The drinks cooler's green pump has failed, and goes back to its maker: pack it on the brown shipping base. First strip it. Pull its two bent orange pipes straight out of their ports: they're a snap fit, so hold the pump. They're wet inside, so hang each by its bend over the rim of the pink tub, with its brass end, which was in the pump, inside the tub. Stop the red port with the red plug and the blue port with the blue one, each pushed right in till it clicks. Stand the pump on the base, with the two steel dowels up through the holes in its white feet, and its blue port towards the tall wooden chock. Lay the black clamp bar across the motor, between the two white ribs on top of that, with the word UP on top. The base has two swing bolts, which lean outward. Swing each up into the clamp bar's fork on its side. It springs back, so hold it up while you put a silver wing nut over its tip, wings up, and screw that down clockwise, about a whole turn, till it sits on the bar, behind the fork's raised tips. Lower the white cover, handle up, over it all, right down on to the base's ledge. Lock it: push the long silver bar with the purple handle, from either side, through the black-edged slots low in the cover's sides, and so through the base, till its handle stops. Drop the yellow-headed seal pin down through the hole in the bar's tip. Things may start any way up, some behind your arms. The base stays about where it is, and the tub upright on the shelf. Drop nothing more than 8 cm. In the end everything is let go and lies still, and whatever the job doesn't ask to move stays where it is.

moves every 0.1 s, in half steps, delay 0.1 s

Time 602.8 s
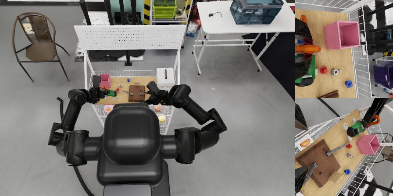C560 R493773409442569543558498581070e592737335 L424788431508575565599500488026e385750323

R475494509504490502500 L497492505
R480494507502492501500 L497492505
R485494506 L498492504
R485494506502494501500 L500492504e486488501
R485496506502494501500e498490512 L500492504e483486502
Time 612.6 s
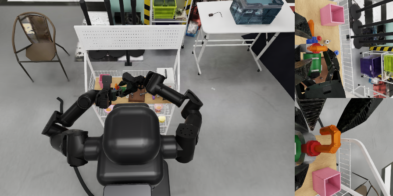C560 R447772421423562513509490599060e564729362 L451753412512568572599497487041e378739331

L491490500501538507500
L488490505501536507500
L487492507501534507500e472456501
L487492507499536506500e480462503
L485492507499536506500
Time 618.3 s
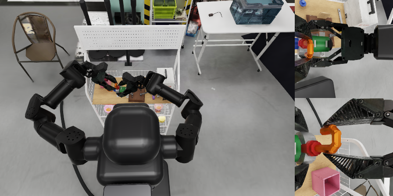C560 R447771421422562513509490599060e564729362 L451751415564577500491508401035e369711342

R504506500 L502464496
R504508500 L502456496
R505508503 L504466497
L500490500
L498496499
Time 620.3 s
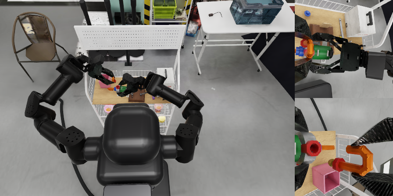C560 R449771422423561521512482598060e566730360 L447743423564577506500508400035e370708344

R515488494533510498490 L481528535498464499490
R515488494535510499490 L484528533496464498490
R517490493535508499490 L484530534496464498490
R517490493533508498490 L486528534498464499490
R516488495533510498490 L484528533497464501490
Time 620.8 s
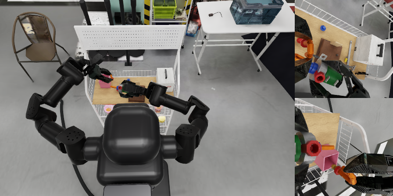C560 R454767423427551546520452585060e574734354 L442750433559576527535506406035e370712343

R516488495533510498490 L486528534498464499490
R517490493533510498490 L486528534496464498490
R518490496535510499490e510520474 L484528533496464498490
R518492496533510498490e507522474 L485526535498464499490
R516494495533510498490 L484528534496464498490
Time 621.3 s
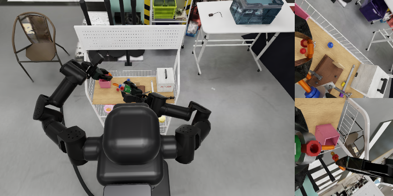C560 R458763423434534567527427563060e578737349 L438757443547577544564505423035e376719346

R518490496533510498490 L485528535496464498490
R518492496533510498490 L484528534496464498490
R519492499533512498490 L484530533497464496490
R519494499533512498490 L482530533497462496490
R519492499534510496490 L482530533496462498490
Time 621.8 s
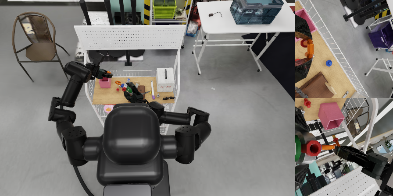C560 R463760423442511581530411534060e578741344 L433763452531577556586503449035e389729351

R521492500534510496490 L484530534496462498490
R521492500535512499490 L479530534496462498490
R521492500533512498490 L483532532497464496490
R521494500534512496490 L483532532497464496490
R521490503536512497490 L482534533496462498490
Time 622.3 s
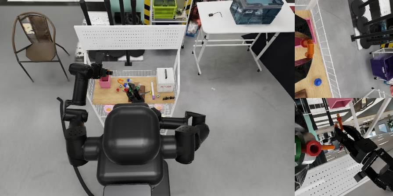C560 R467756423450485585530405501060e575745342 L428770462511578562598501481035e403735355

R518494501533512498490 L484534533496464498490e541500513
R512498502520508497490e486516488 L495524518497480496490e508494507
R511498501517506498490 L493526505498492499490
R517488502521508500490 L494528503
R514490503522508498490 L496534500499498502490
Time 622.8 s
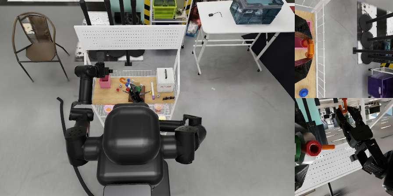C560 R471754423455466583528407476060e571749340 L426776468500578562600499501035e410736356

R510492503514506499490 L494526499
R512492502519506499490 L496514498e474492497
R516488500526508498490 L496504498e470488500
R515494501522508498490 L491502500
R515492501522508498490
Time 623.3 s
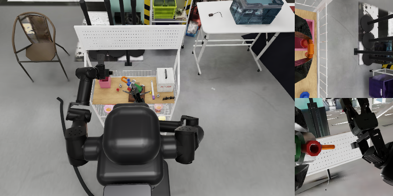C560 R473752423459452578525412459060e568751340 L425780467499579562600499502035e406736355

R515486501526510498490
R514488503526510498490 Le483490502
R510494503514506499490 Le483490502
R507498504 L491502500
R504496500
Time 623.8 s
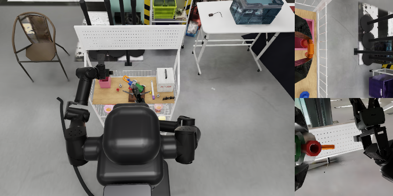C560 R476750423463440571522420444060e563753340 L425780467499579562600500502035e404735355

R504496500
R504496500
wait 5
L501524498501500503490
L499542497502500505490
L500540491
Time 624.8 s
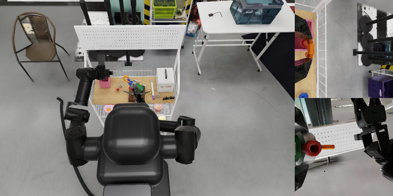C560 R476750423463440571522420443060e563753340 L425783468498578563600501502035e404736355

L500528496
L499526502
L501530498
L499526497
L498518499
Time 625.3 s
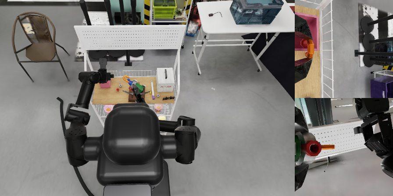C560 R476750423463440571522421443060e563753340 L425790467497578563600502502035e404738353

L498516499
L498516499
L499518497e490500497
L498518499e490498497
L496512500
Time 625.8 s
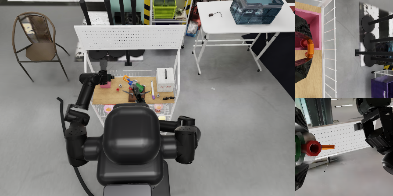C560 R476750423463440571522421443060e563753340 L425794467497578563600502502035e403739352

hold
hold
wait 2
L499498502502500501514
L500500500502500501512
L501502498500500500510
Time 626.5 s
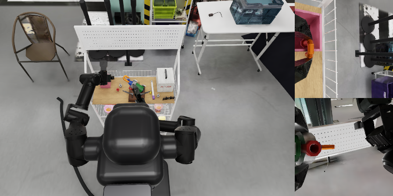C560 R476750423463440571522421443060e563753340 L425795467497578563600502502039e403739352

L499504497
hold
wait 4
L502478480
L504456463
L512444461496494491500
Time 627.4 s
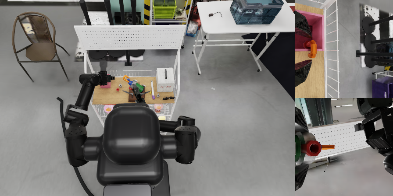C560 R476750423463440571522421443060e563753340 L425792464496578562600503502045e403740351

L522446460489488483500
L516466479493492487500
L517474482493490485500e504496505
L524468472485484478500e509494509
L523458474484480475500
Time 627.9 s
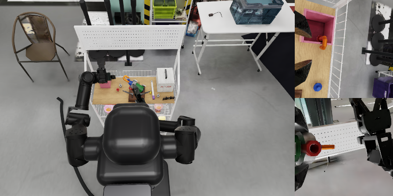C560 R476750423463440571522421443060e563753340 L430782456502583555599491511045e405741351

L528458474483480473500
L530460471483482473500
L527460471483480473500e452482496
L529460472483480473500e403464490
L517466468483482481500
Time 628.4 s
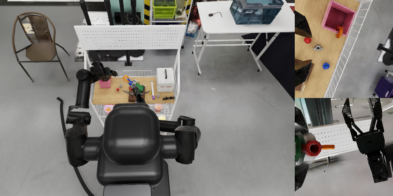C560 R476750423463440571522421443060e563753340 L437770448516589543589468533045e404739352

L532464467484484480500
L528460470484484480500e447464494
L528458470485482478500
L530458471483482477500
L532462467484484475500e470478493
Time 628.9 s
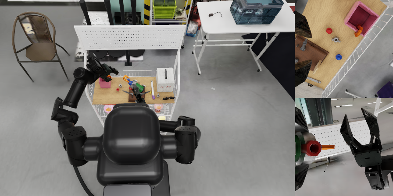C560 R476750423463440571522421443060e563753339 L445759440529590532574458553045e389731350

L527458471486482476500
R519514481 L528462470485484478500
R538528464 L527466471485486478500e481488492
R534532466 L516476479490488485500e479482493
R500516491503488504490 L518472480490488485500
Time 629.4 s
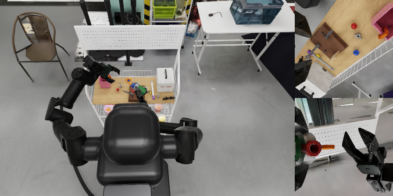C560 R481753419464439571521421443060e566753337 L451750433544586525555453569045e384727348

R480504512508480507490 L525468475487488482500
R484502521507486504490 L519474481490490485500
R486498522505490503490 L516482484492492489500e487488495
R482496520504492502490 L514486487494494490500e482486495
R482494520504494502490 L508488490497494494500
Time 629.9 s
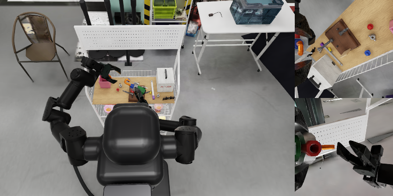C560 R478754421458435563532424443060e564752340 L456743428553582522542453578045e381726347

R487494516504494502490 L509492491497496494500
R490494515502494501490 L507492492496496495500
R491496513502496501490 L507492492496496495500
R487496511502496501490e484504500 L509492491497498494500
R487496511502494501490e484504500 L509494491497498494500
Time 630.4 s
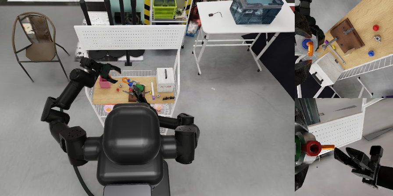C560 R475753424455432559536426442060e561751343 L457741427556580521536454581045e380726346

R496500511 L506496494
R499502506 L505498496
hold
hold
hold
